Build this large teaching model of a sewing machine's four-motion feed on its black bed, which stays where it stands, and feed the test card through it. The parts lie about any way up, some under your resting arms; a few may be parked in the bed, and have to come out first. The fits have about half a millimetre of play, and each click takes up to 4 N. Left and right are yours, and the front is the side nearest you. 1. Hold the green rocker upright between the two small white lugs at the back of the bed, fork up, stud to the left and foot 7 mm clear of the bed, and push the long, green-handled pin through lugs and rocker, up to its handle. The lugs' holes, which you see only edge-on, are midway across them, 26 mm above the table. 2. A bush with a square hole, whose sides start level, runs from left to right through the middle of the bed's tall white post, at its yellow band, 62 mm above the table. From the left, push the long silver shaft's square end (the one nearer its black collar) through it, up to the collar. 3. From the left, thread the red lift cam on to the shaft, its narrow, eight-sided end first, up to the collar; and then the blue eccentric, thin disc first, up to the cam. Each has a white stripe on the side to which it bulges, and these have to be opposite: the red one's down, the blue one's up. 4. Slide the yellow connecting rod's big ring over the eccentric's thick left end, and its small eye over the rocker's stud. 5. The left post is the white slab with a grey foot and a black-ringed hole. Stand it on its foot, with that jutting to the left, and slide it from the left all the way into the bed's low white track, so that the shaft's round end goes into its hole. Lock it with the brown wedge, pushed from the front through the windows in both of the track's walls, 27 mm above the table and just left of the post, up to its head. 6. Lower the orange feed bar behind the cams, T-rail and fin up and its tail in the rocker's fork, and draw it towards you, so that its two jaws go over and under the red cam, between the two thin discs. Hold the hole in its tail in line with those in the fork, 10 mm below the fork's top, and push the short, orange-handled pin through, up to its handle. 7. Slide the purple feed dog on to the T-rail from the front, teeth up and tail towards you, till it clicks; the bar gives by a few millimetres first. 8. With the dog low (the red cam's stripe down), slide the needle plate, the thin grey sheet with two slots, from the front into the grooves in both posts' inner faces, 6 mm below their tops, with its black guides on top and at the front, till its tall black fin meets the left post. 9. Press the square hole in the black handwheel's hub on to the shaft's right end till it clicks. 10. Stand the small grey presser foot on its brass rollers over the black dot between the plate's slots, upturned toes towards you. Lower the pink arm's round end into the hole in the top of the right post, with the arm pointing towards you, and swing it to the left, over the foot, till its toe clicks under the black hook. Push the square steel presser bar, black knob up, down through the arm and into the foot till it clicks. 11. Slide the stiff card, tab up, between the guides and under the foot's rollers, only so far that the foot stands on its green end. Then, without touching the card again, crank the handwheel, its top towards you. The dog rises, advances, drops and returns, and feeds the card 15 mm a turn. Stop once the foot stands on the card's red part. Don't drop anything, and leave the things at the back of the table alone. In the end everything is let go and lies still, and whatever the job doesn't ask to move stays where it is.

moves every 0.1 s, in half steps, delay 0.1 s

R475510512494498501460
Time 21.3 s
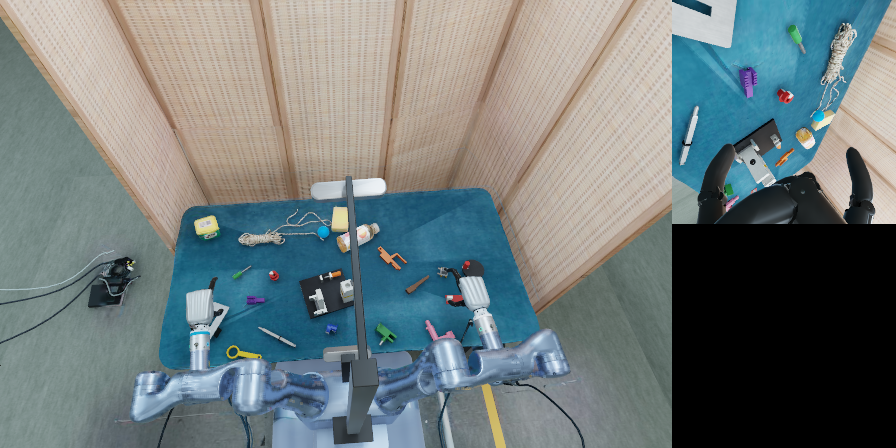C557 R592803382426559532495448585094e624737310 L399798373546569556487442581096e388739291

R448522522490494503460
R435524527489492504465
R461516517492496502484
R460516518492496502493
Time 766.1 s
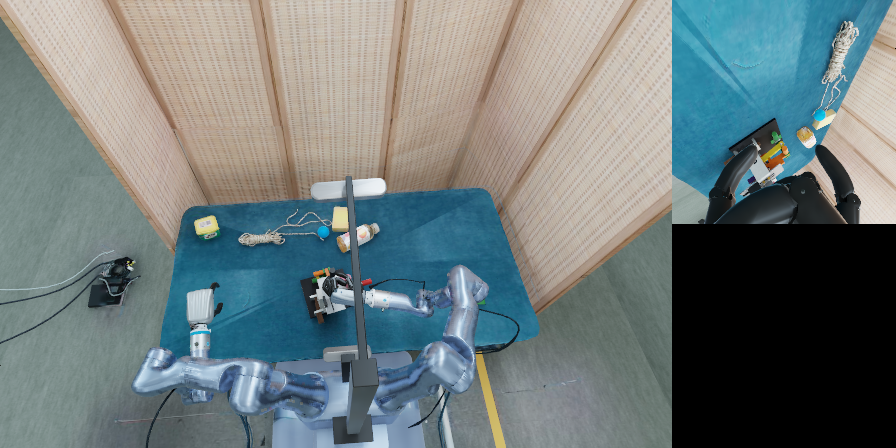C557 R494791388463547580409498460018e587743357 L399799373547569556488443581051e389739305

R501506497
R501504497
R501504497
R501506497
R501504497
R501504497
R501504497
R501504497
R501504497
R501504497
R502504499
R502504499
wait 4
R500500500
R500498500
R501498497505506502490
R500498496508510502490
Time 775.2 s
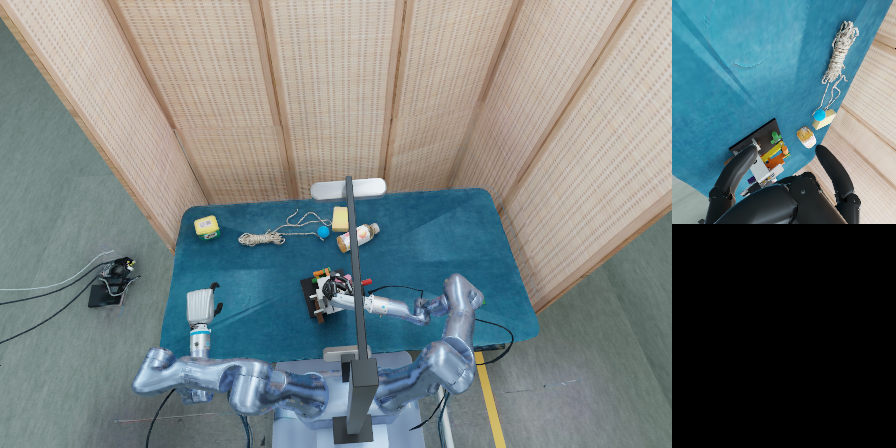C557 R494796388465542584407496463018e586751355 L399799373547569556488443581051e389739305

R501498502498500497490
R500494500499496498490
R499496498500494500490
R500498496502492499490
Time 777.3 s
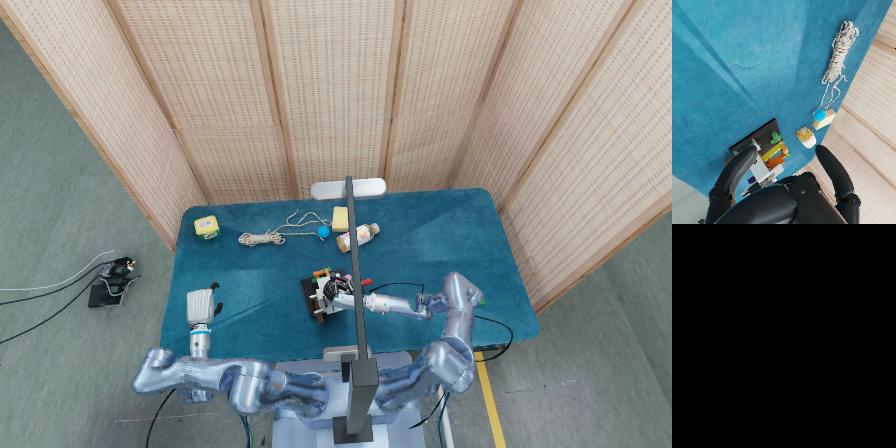C557 R494797388461543581409497458018e585750356 L399799373547569556488443581051e389739305

hold
hold
hold
hold
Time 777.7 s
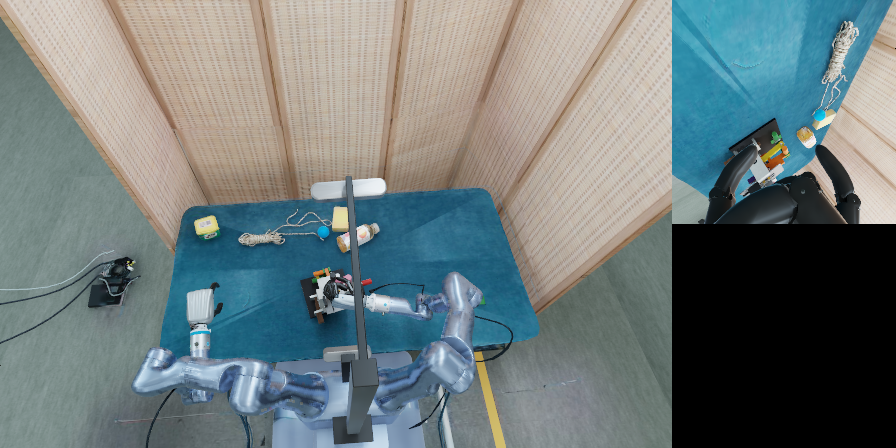C557 R494798387461543581409497458018e585750356 L399799373547569556488443581051e389739305

hold
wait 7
R500502500
R500504500
R500506500
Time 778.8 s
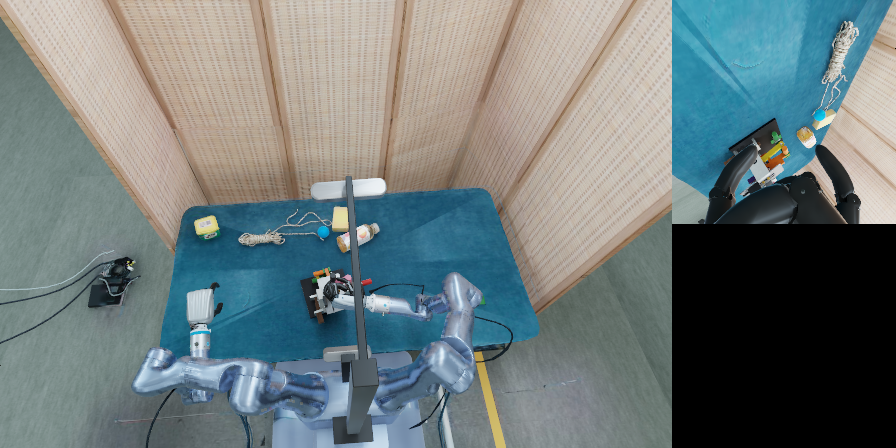C557 R494798387461543581409497458018e585751356 L399799373547569556488443581051e389739305

R500506500
R500506500
R500504500
hold
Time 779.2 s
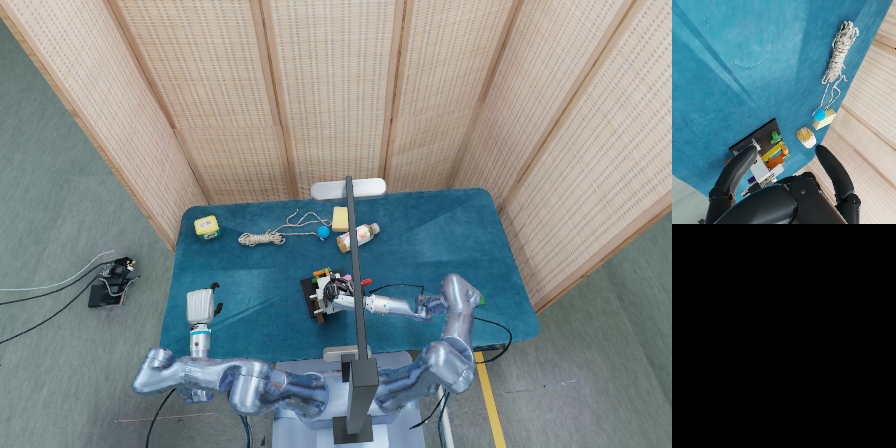C557 R494799387461543581409497458018e585752355 L399799373547569556488443581051e389739305

hold
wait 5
R500502500
R500506500
R500506500
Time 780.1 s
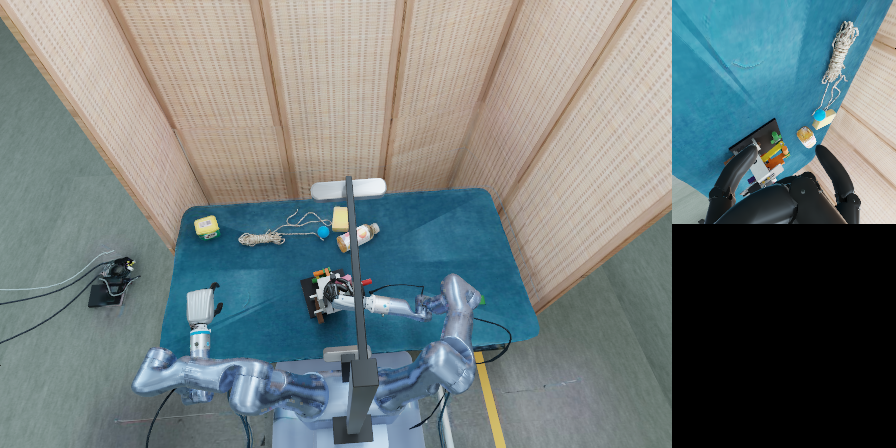C557 R494800387461543581409497458018e585752355 L399799373547569556488443581051e389739305

R500504500
hold
hold
hold
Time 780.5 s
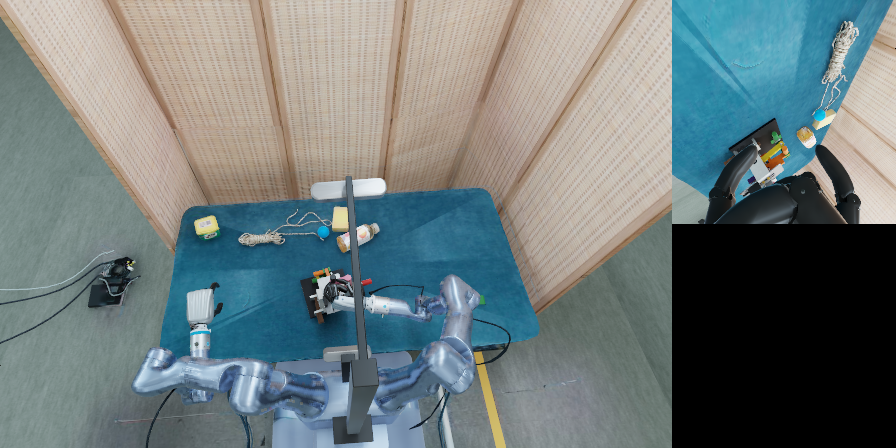C557 R494801387461543581409497458018e584753355 L399799373547569556488443581051e389739305

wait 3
R500502500
R498504501
R500506500
R500506500
R499506498
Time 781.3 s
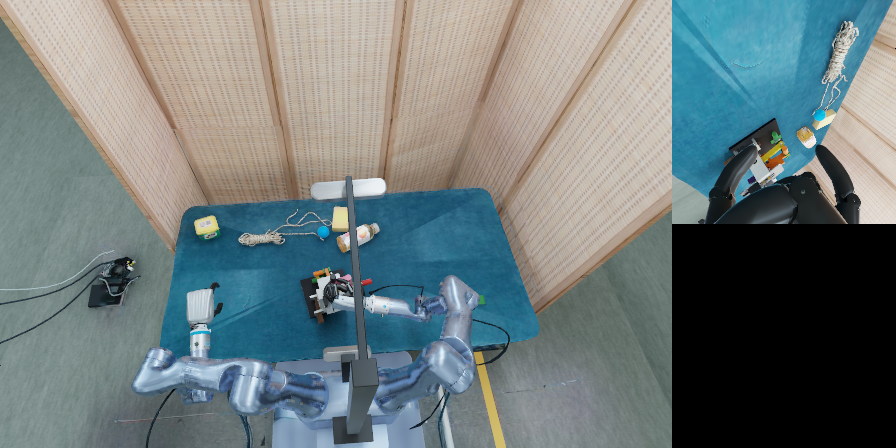C557 R494801388461543582409497458018e584754355 L399799373547569556488443581051e389739305

R499506498
R499506498
R499506498
R499506498
R499506498
R499506498
R499506498
R499506498
R499506498
R499508498
R499510498
R501510497
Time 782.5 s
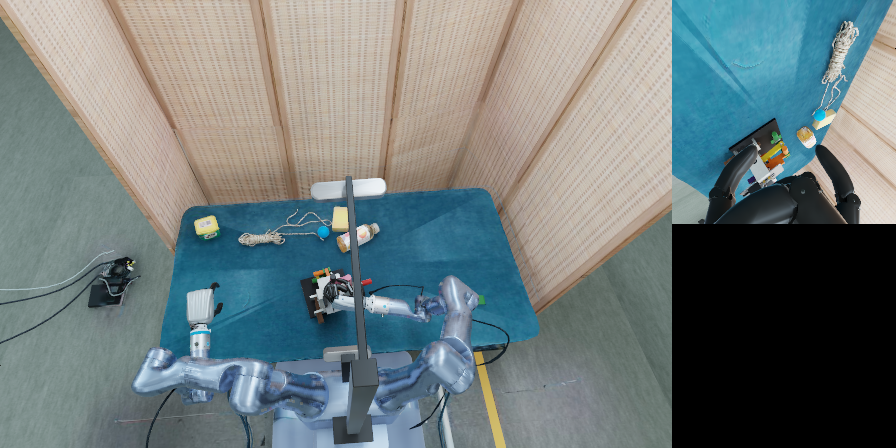C557 R494801388461542582409497458018e584754355 L399799373547569556488443581051e389739305

R501512497
R501512497
R501512497
R501510497
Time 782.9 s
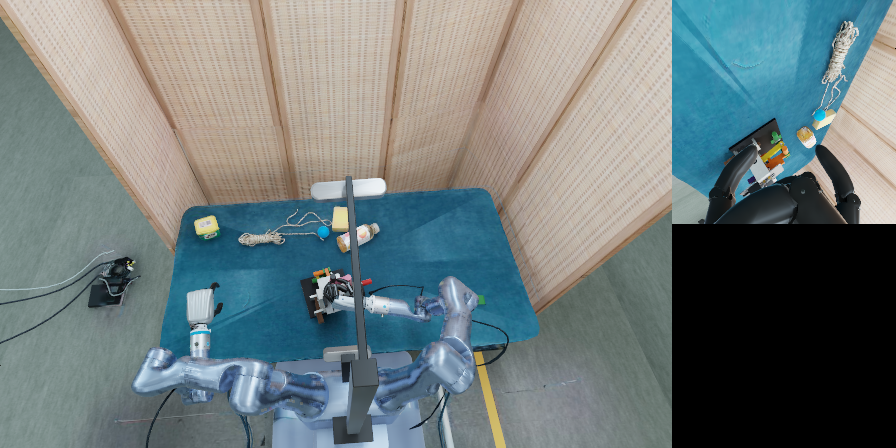C557 R494801388461542582409496458018e584754354 L399799373547569556488443581051e389739305

R501510497
R501512497
R501512497
R501510497
R501510497
R501512497
R501512497
R501510497
R501510497
R502512499
R502512499
R501510497
R501510497
R501512497
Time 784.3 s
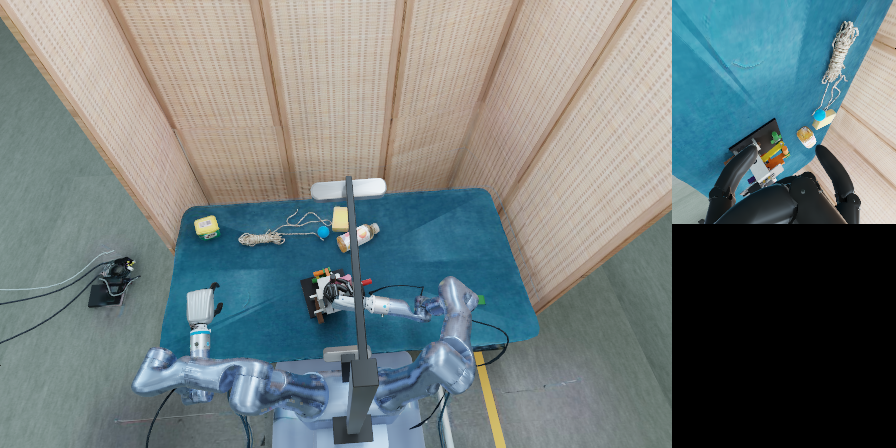C557 R494801388461542582409496458018e584754354 L399799373547569556488443581051e389739305

R502512499
R502510499
R501510497
R501512497
R502512499
R501510497
R501510497
R502512499
R502512499
R501510497
R501510497
R502512499
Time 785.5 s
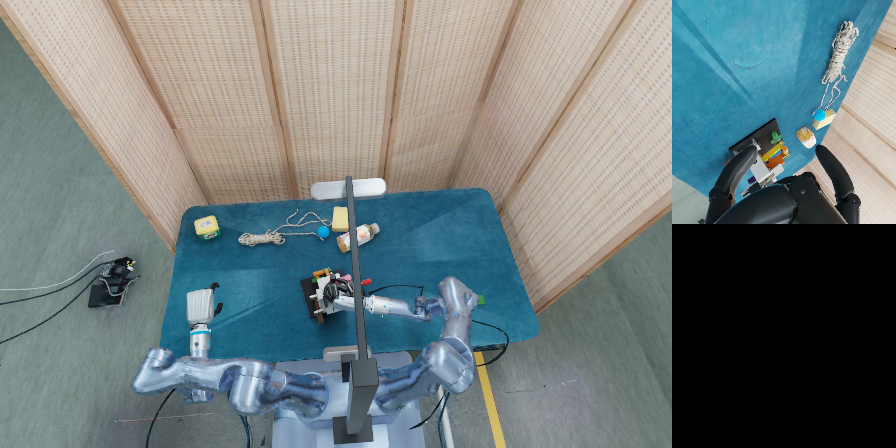C557 R494801388461542582409496458018e584755354 L399799373547569556488443581051e389739305

R502512499
R501510497
R501510497
R501512497
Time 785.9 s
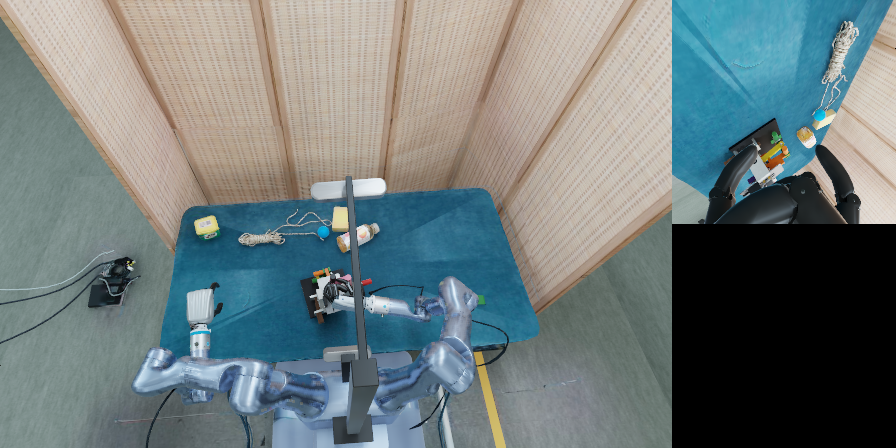C557 R494801388461542582409496458018e584754354 L399799373547569556488443581051e389739305

R502512499
R502510499
R501510497
R501512497
R502512499
R502510499
R501510497
R501512497
R502512499
R502510499
R501510497
R501512497
R502512499
R501510497
R501510497
R501512497
R502512499
R502510499
R501510497
R501510497
R501512497
R502512499
R502510499
R501510497
R501510497
R501512497
R502512499
R502510499
R501510497
R501506497
R501500497
R500502500
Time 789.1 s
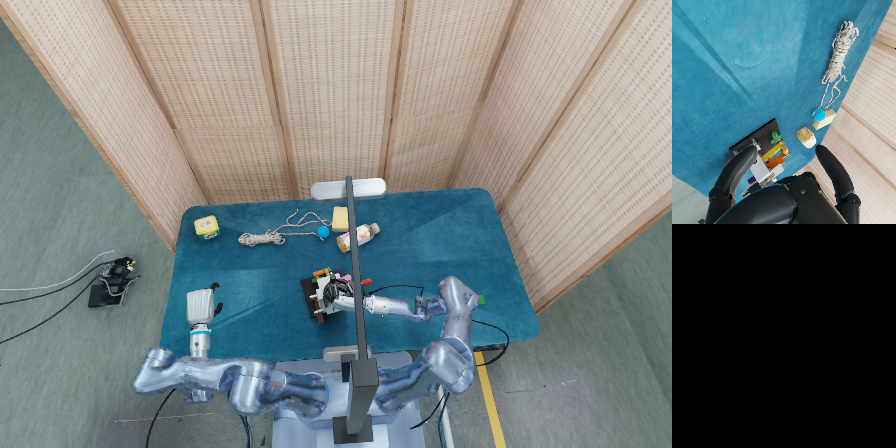C557 R494801387461543581409496458018e584754355 L399799373547569556488443581051e389739305

hold
hold
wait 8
R502502499502500499524
R502502499502500499524
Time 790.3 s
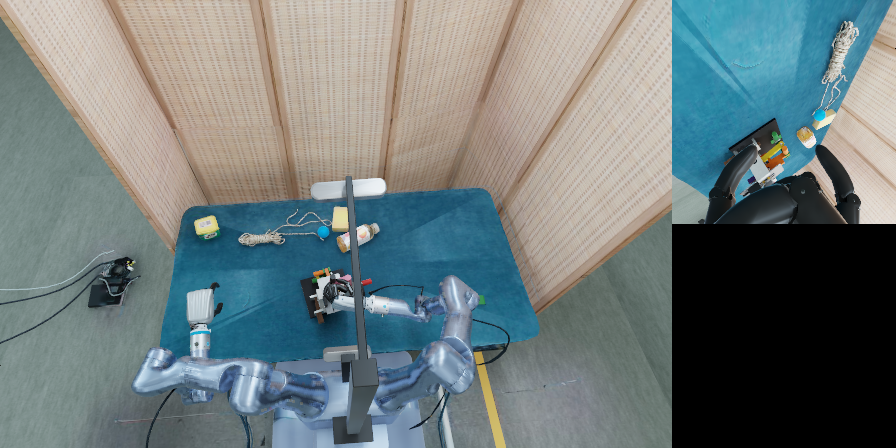C557 R494801387461543582409497458018e584754355 L399799373547569556488443581051e389739305

R500502500500500500516
R500494500
R499492498
R499492498
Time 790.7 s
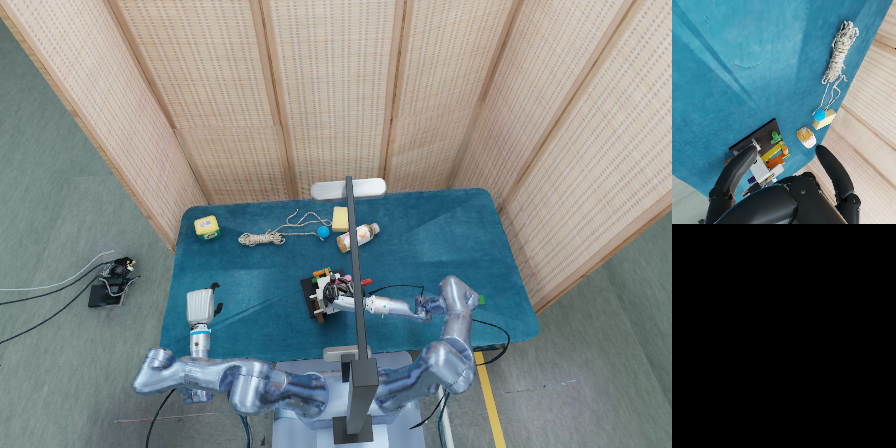C557 R495802388462544581409498458030e584753355 L399799373547569556488443581051e389739305

R499492498
R499492498
R499492498
R499470498
R499448498
R500438504
R500440504
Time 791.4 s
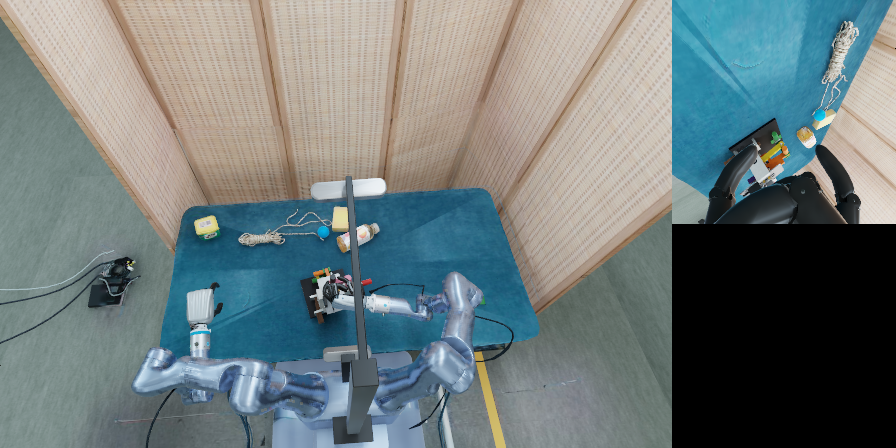C557 R494796387461544581409497458030e586749356 L399799373547569556488443581051e389739305

R499462503
R499484503
R499496503
R499494503
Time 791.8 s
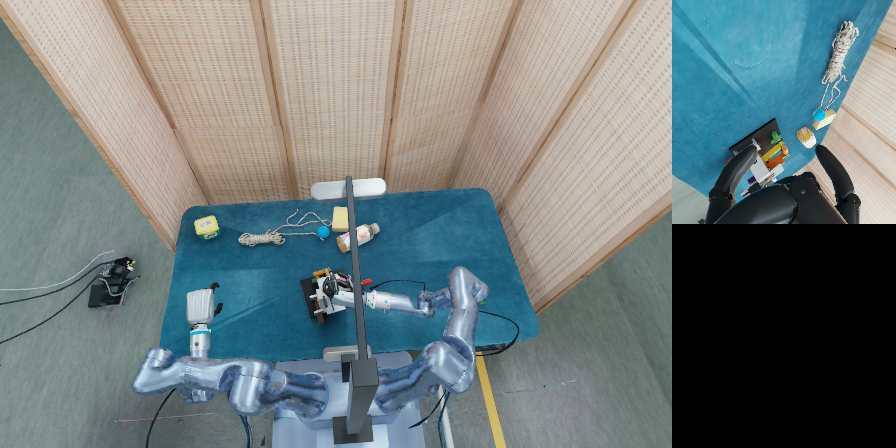C557 R494791387461543581409498458030e588744357 L399799373547569556488443581051e389739305

R498494501
R498494501
R498494501
R498494501
R500494500
R500494500
R500496500
R498496501
R498496501
R500496500
R500496500
R500496500
R500496500
R500496500
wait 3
R497498506500500500473
R494498510500500500473
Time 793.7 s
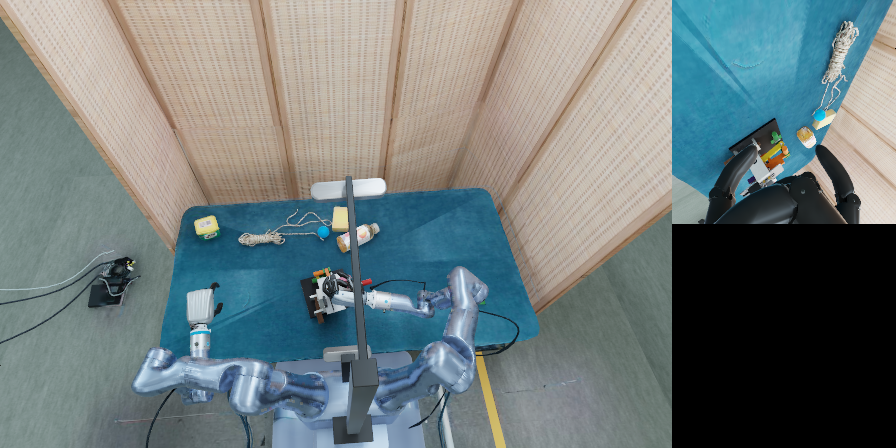C557 R494790387461543581409497458025e587744357 L399799373547569556488443581051e389739305

R492496514500500500490
R492498511500500500506
R494500506
hold
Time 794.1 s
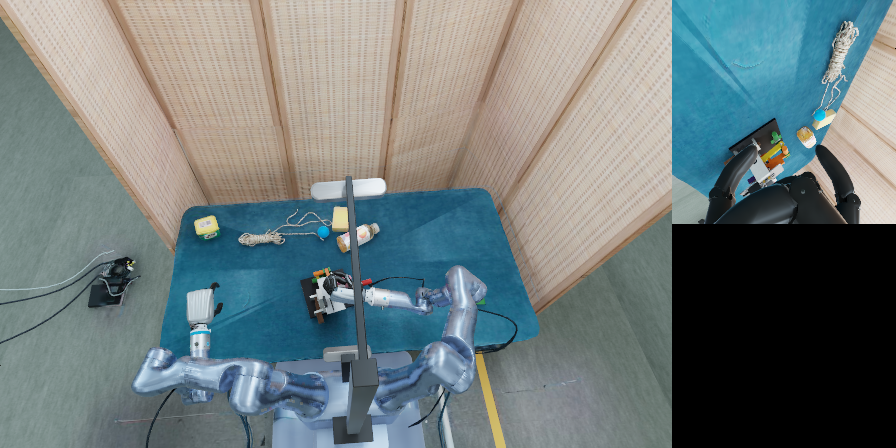C557 R493790390461543582409497458003e587743358 L399799373547569556488443581051e389739305

hold
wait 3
R500504500
R500506500
R500508500
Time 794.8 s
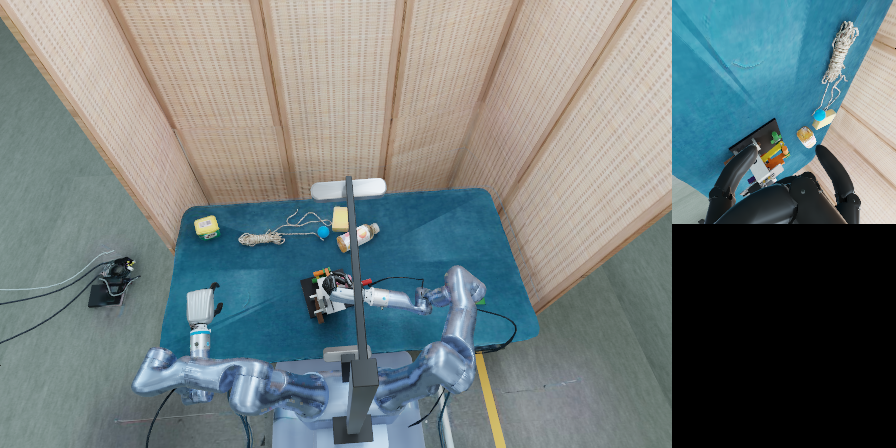C557 R493790390461543582409497458003e586744358 L399799373547569556488443581051e389739305

R502508499
R501506497
R501504497
hold
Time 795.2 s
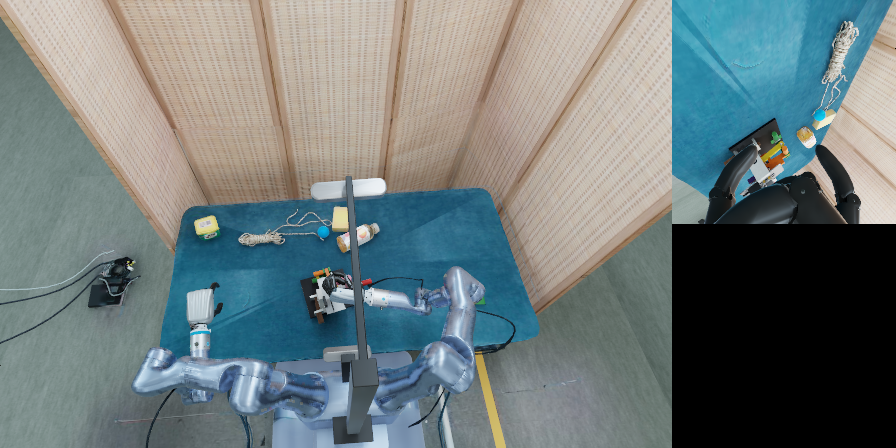C557 R493791390461543582409497458003e586745357 L399799373547569556488443581051e389739305

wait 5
R500502500
R500504500
R500506500
R502506499
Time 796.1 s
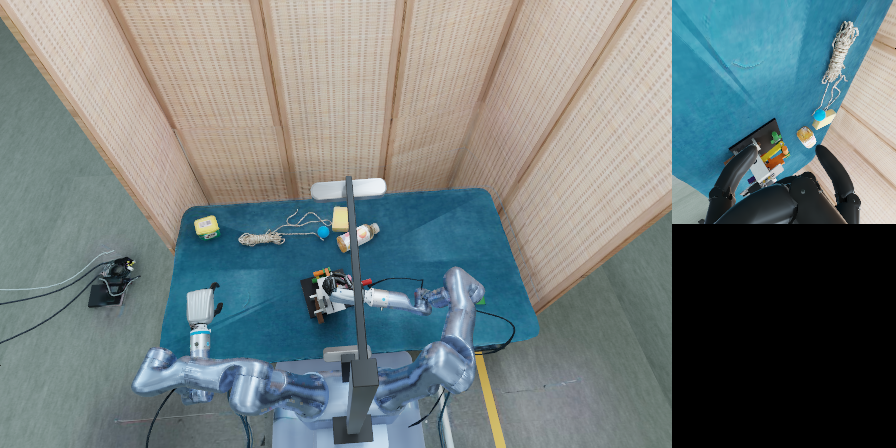C557 R493792390461543582409497458003e586745357 L399799373547569556488443581051e389739305

R502506499
R500506500
R499506498
R499508498
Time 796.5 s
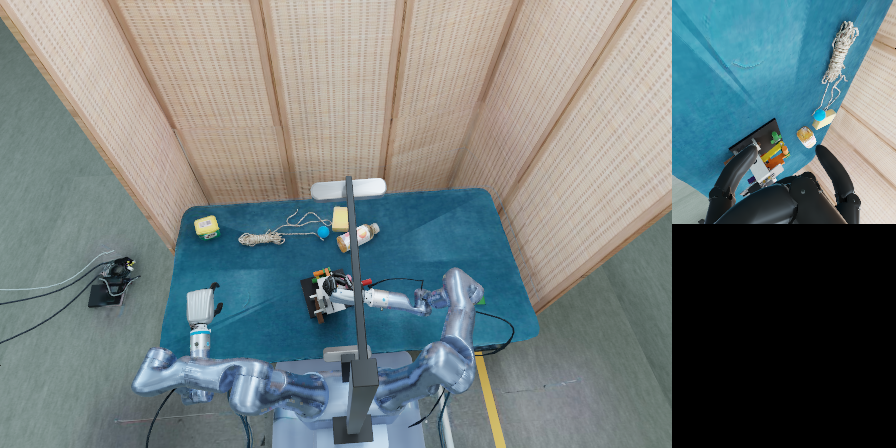C557 R493792390461542582409497458003e585746357 L399799373547569556488443581051e389739305

R500510500
R500512500
R501512497
R500500500500500500500
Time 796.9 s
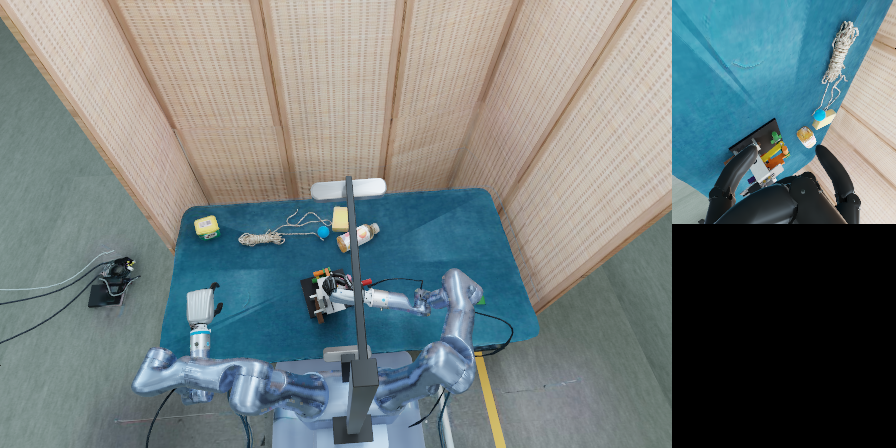C557 R493792390461542582409496458003e585747357 L399799373547569556488443581051e389739305

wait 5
R500504500
R500506500
R500506500
R500506500
R502506499
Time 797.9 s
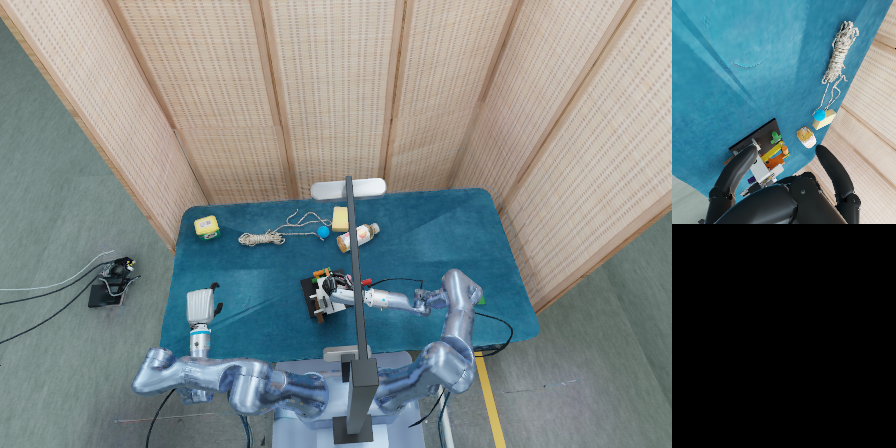C557 R493792390460541582409496458003e585748357 L399799373547569556488443581051e389739305

R501506497
R499506498
R499506498
R499506498
R499506498
R499506498
R499506498
R511492499495504503500
R522478499490506506500
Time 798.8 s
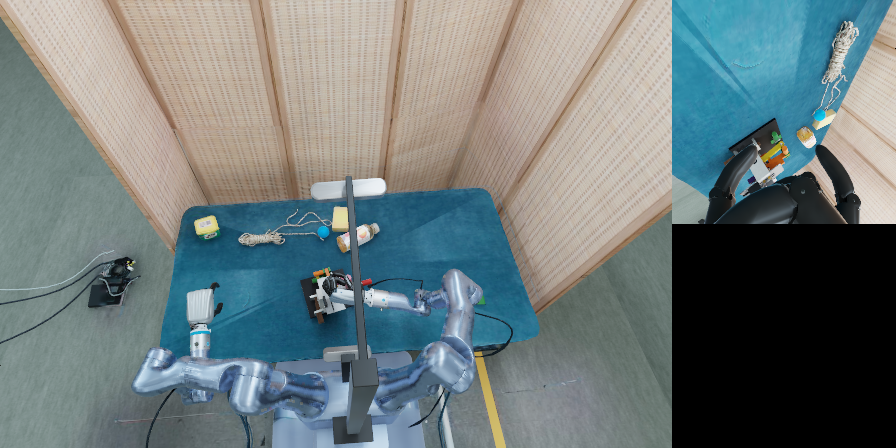C557 R493792389461542582409495459003e586747357 L399799373547569556488443581051e389739305

R518480504493506504500
R507488505
R501496502
R501496502
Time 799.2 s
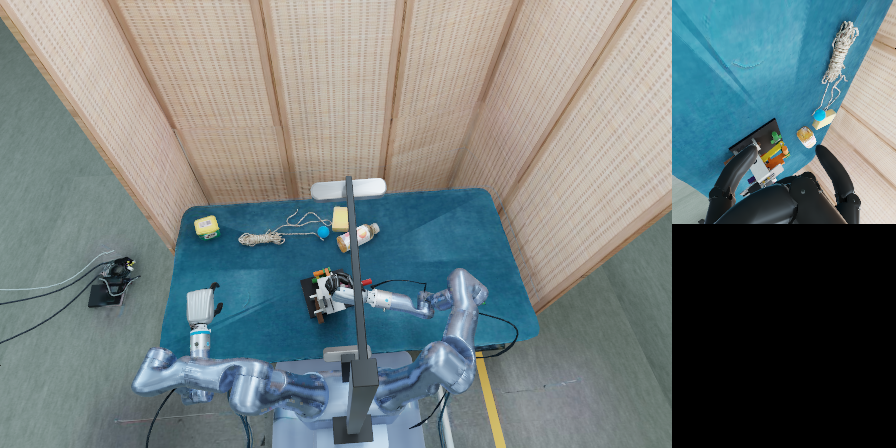C557 R496790390462545581408492461003e588746356 L399799373547569556488443581051e389739305

R501496502
R501496502
R501496502
R499496503
R499496503
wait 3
R526498502489508509526
R553500500476516515526
R567504502473520517515
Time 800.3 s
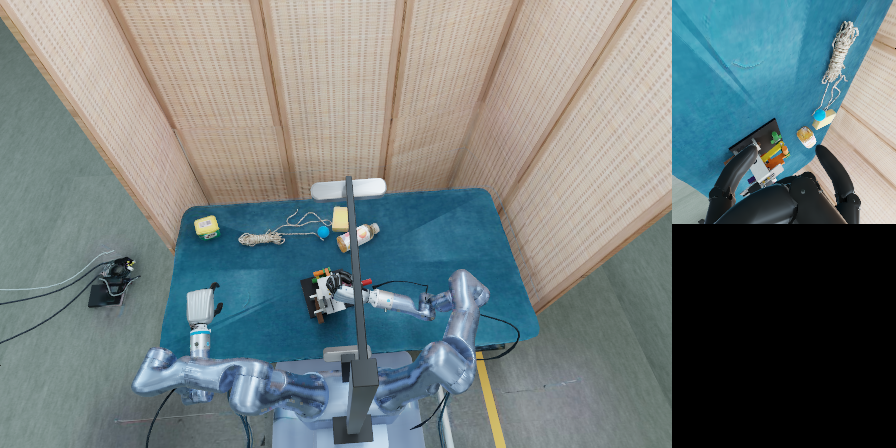C557 R500790390464549579407484467021e591747354 L399799373547569556488443581051e389739305

R567506502473520517500
R567510502473520517500
R566512500473518517500
R566514500471518518500
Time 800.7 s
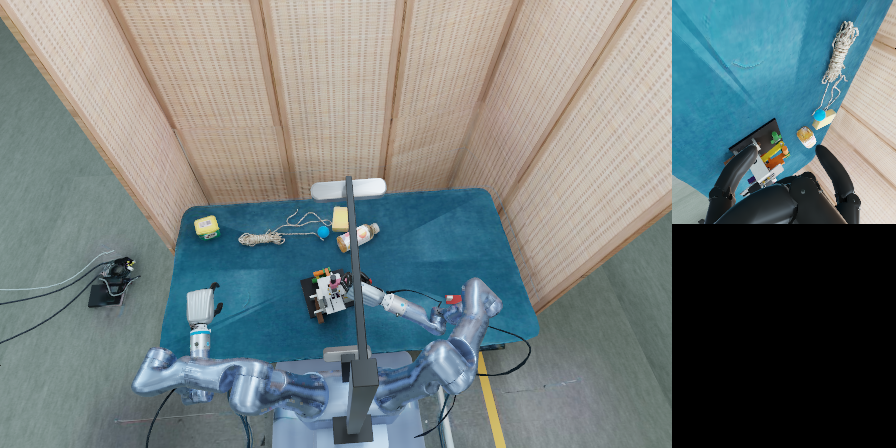C557 R512791390467558574406469482023e598749349 L399799373547569556488443581051e389739305

R566514500471520518500
R567518502472520516500
R567520502472520516500
R567520506473520517500
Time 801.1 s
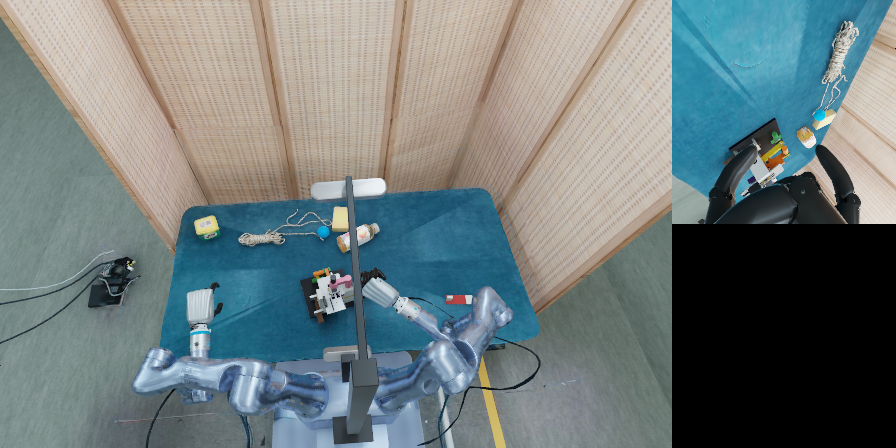C557 R527795390468570564411455505023e605750342 L399799373547569556488443581051e389739305

R567522509473520517500
R567522513473520517500
R564522517472520516500
R564524521474520515500
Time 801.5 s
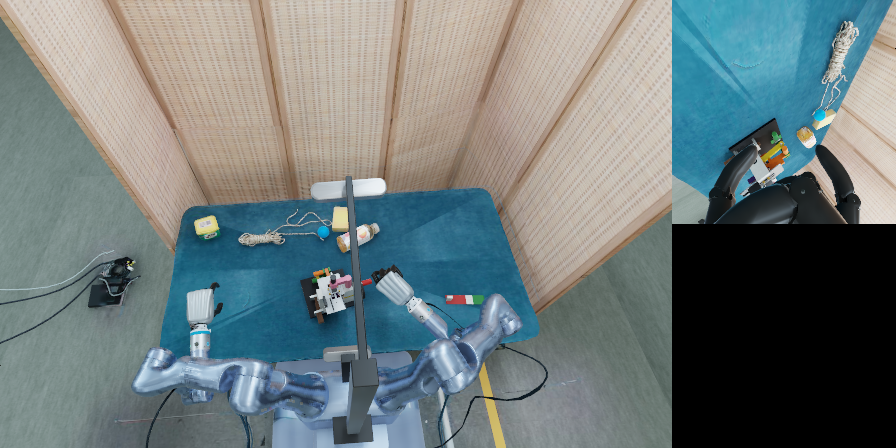C557 R538798392467577555419447524023e609750337 L399799373547569556488443581051e389739305

R565524523473520517500
R567524522473520517500
R567524522474520515500
R567526518474520515500
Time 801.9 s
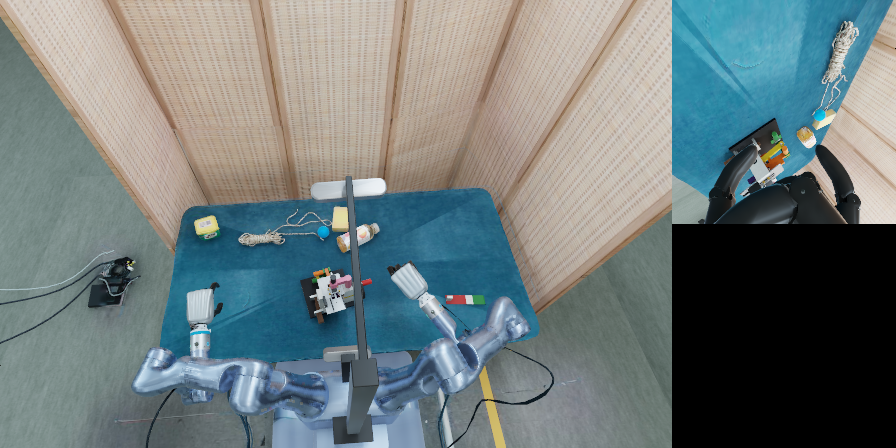C557 R551803396463582543430445546023e612748334 L399799373547569556488443581051e389739305

R566528516472520516500
R566528511472520516500
R565528510474520515500
R567530502474520515500
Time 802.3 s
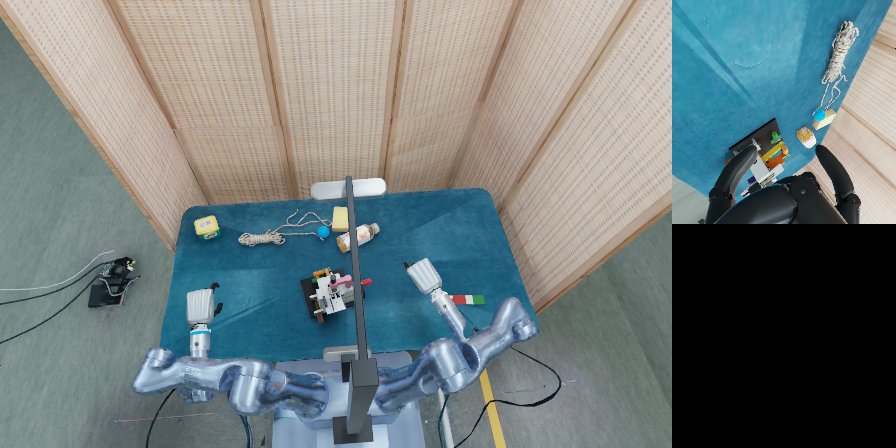C557 R564809399458585532445448565023e615744332 L399799373547569556488443581051e389739305

R568530494472520516500
R567530485472520516500
R565532477474518515500
R544524480484512509500
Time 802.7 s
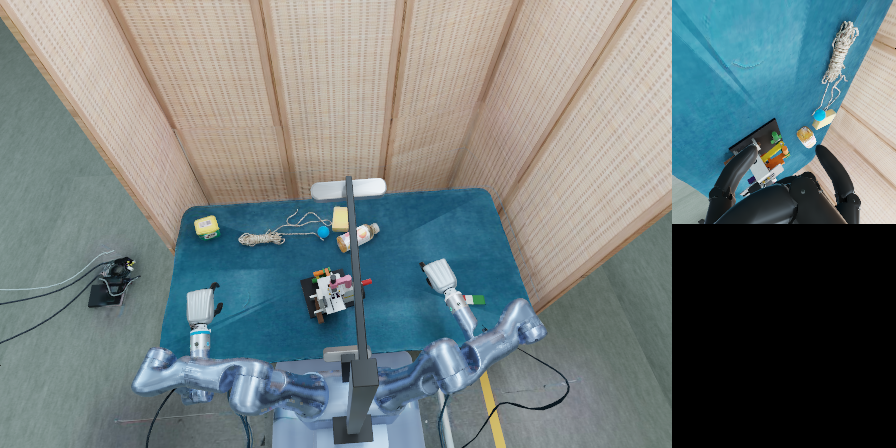C557 R577814398451585521461457581023e617739329 L399799373547569556488443581051e389739305

R543524478483512507500
R551528472477514513500
R547524478482512508500
R546526484482512508500
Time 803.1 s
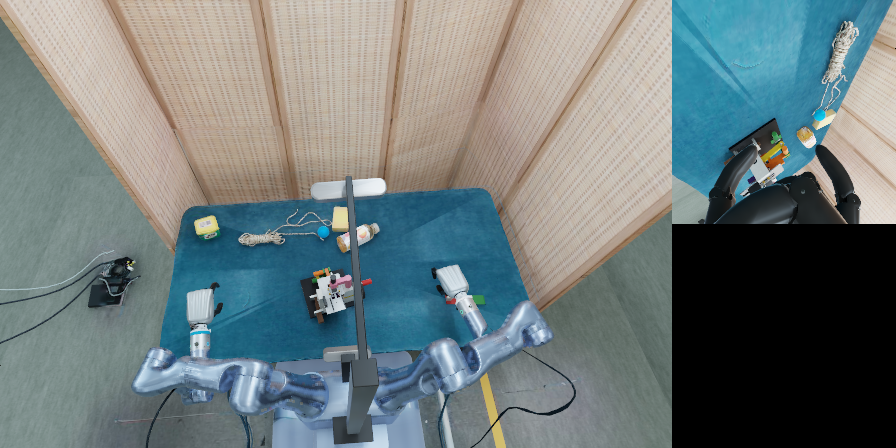C557 R586819393446583515472466590023e619736327 L399799373547569556488443581051e389739305

R552532483478514514500
R547528485483512507500
R544530489483512507500
R551538492478514514500
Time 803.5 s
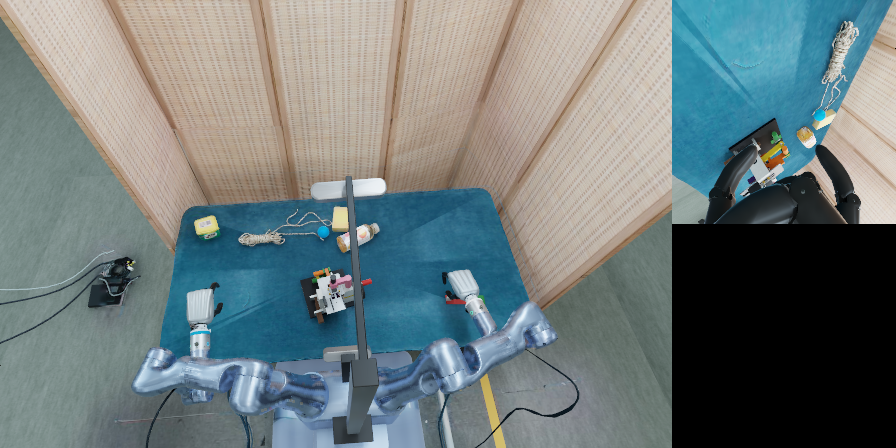C557 R595824391440580510483475595023e620734326 L399799373547569556488443581051e389739305

R545530495482510508500
R536528498484508504500
R535528501484510509500
R537530497484510509500
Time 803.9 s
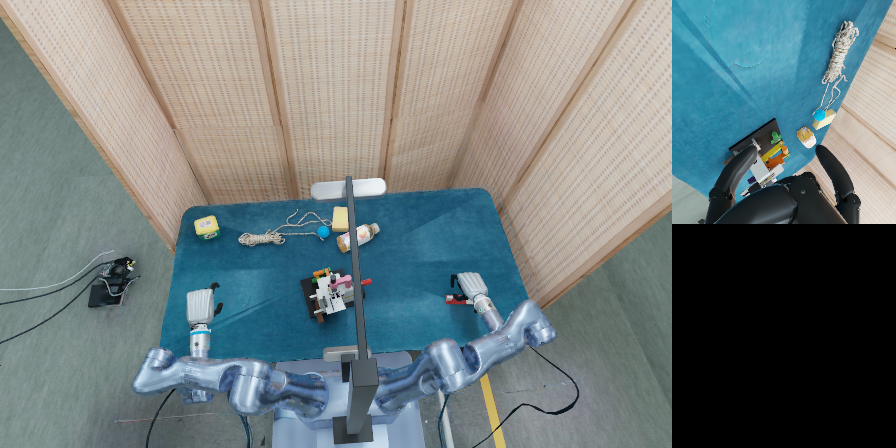C557 R603830391435575505493487599023e619734327 L399799373547569556488443581051e389739305

R523524496487506505500
R510524497490504503500
R503524498493504504500
R501524497493504504500
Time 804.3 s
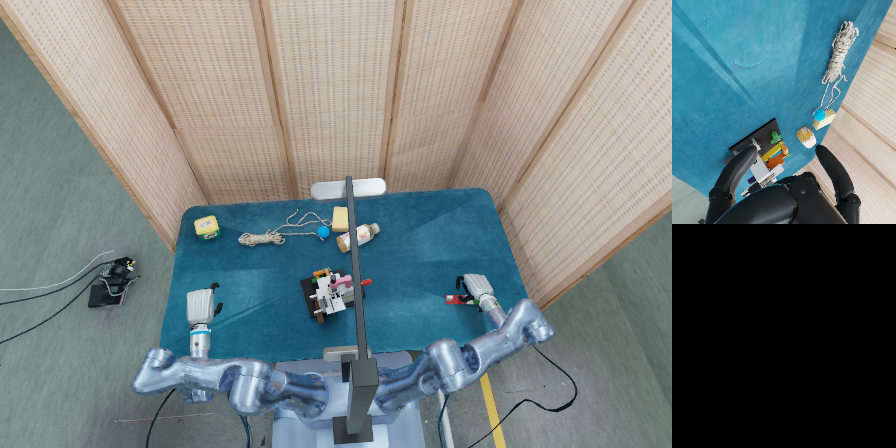C557 R608834391432573503498494600023e619735328 L399799373547569556488443581051e389739305

R501520497495502503500
R501518497497502502500
R501518497494502501500
R501518497495502503500
